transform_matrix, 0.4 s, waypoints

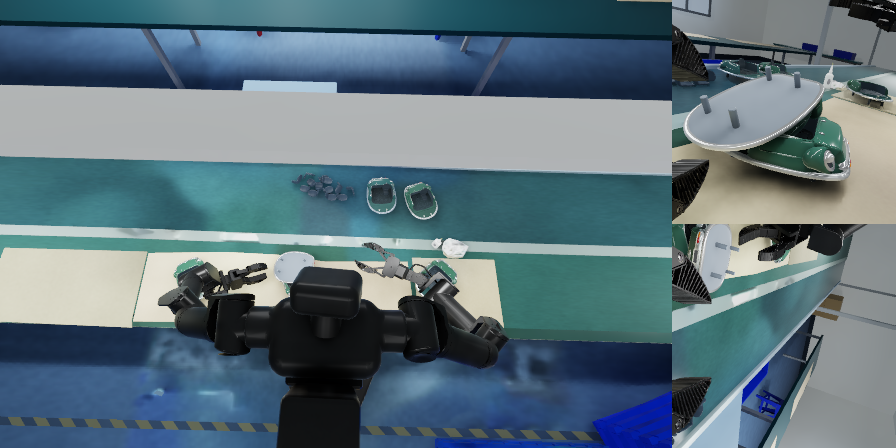R 303 -112 261, 43 89 -14, 88 -37 28, 62. L 256 293 89, 36 -88 -32, -36 19 -92, 67. Camera -33 -22 1506, 34 1 -94, 3 -100 0
right matrix: -0.201 0.882 0.425 0.303 0.247 -0.375 0.894 -0.112 0.948 0.285 -0.143 0.261; gripper: 0.062
left matrix: -0.862 -0.356 0.362 0.256 -0.444 0.186 -0.876 0.293 0.244 -0.916 -0.318 0.089; gripper: 0.067

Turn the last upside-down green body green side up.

right matrix: -0.200 0.882 0.426 0.303 0.248 -0.375 0.893 -0.112 0.948 0.284 -0.144 0.260
left matrix: -0.863 -0.349 0.364 0.259 -0.438 0.160 -0.885 0.284 0.251 -0.923 -0.291 0.083; gripper: 0.068
